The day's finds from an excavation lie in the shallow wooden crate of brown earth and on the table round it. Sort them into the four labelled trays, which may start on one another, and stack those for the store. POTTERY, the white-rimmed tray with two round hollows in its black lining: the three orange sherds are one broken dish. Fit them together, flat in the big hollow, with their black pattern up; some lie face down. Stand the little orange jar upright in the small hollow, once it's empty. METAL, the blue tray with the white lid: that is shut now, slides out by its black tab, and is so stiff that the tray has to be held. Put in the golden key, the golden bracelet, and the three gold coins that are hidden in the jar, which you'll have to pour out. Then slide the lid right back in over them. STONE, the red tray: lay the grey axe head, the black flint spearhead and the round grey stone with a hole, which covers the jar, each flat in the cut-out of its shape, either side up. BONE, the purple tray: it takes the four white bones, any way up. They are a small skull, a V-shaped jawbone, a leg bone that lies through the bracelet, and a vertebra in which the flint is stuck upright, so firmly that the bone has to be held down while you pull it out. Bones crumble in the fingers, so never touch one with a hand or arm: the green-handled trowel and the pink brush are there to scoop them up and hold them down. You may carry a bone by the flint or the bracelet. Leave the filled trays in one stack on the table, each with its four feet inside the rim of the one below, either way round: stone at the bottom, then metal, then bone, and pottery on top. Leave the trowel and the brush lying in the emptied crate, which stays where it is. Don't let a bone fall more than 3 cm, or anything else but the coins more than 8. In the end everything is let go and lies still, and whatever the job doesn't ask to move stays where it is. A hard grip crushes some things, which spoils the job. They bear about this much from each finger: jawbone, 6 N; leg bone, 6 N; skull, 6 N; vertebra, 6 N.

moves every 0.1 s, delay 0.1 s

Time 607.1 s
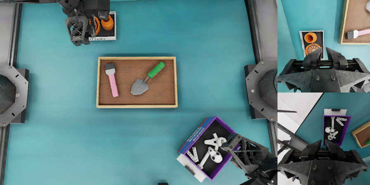C578 R563639234501600497428503569013 L460656337527596503502503400014

L500498502
L501499501
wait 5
L501503500
L502506499501500499500
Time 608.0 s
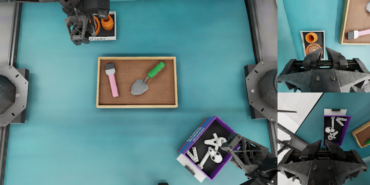C578 R563639234501600497428503569013 L461656338528596504502503400014

L503511499
L502516496
L500518495
L499513495
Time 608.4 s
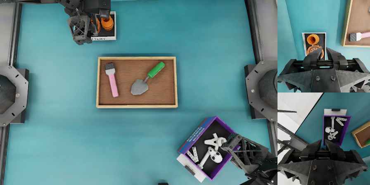C578 R563639234501600497428503569013 L462657339530595506503505400014

L498513494
L498513493498502502500
L499514493
L498513492
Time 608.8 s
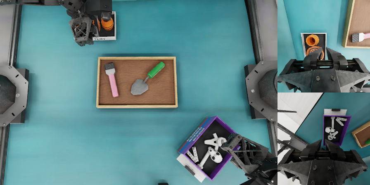C578 R563639234501600497428503569013 L463660339530595506503505400014

L498511493
L498510494
L498509493
L498508493
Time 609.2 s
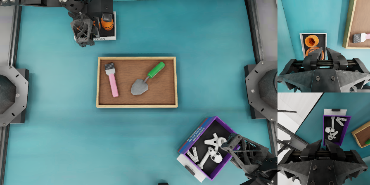C578 R563639234501600497428503569013 L463662339530595506503505400014

L497507493
L497507493
L497507492
L497507493
L497507493
L498507493
L497507493
L497507493
L497507492
L497507493
L497507493
L497507493499501502485
L497507493499501502485
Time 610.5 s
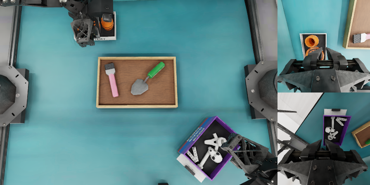C578 R563639234501600497428503569013 L463662339530595506503505400009

L496507494499501502495
L496505495
L498503497
L499502497
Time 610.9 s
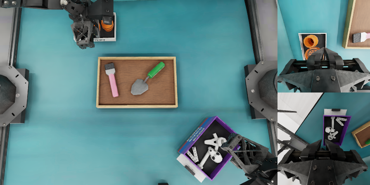C578 R563639234501600497428503569013 L463663338529596505502505400000

hold
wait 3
L500500499500500500515
L500500499500500500515
L500500500500500500511
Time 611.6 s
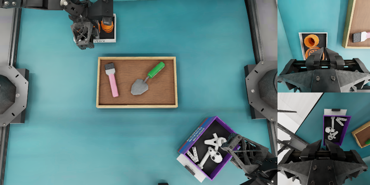C578 R563639234501600497428503569013 L462664338529596505502504400007

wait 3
L500500500
hold
L499494501
L498489502
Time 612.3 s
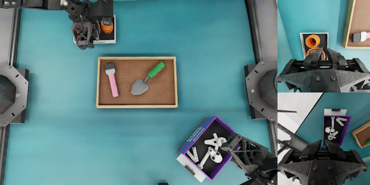C578 R563639234501600497428503569013 L462664338529596504502504400011

L496481501
L497473503
L499473506502499498500
L501477507502499498500
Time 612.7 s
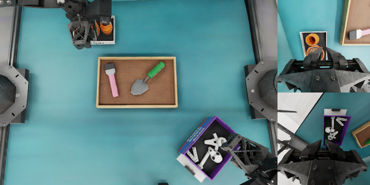C578 R563639234501600497428503569013 L460660336526597502501502400014

L502483508503498497500
L504487509503498497500
L503489509503499497500
L503490508502499498500
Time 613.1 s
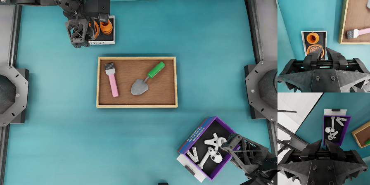C578 R563639234501600497428503569013 L460658336526597502502502400014

L503490508502499497500
L504490508502499497500
L503492508502499498500
L502495506
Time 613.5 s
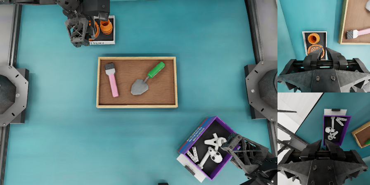C578 R563639234501600497428503569013 L460656336527596503502503400014

L501497503
L501498502
hold
hold
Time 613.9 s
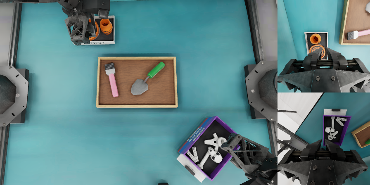C578 R563639234501600497428503569013 L461655338528596504502504400014

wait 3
L499502496
L499502493500501500500
L499504489
L498507485
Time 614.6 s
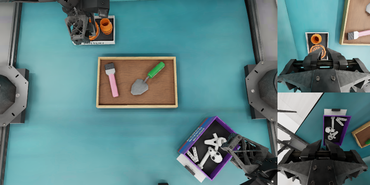C578 R563639234501600497428503569013 L461655338529596505503504400014

L498507485
L500508488
L500510490
L500512491
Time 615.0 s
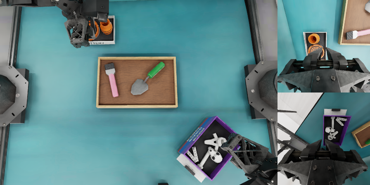C578 R563639234501600497428503569013 L461656336529596506502505400014

L499513491
L499514492
L498513492498502502500
L498511491498502502500
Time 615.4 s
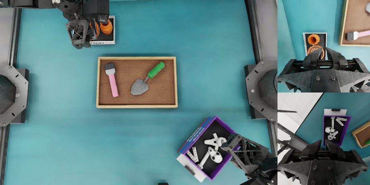C578 R563639234501600497428503569013 L461657336530595506503506400014

L498510491498502502500
L498510491498502502500
L497510491498502502500
L497510492498502502500
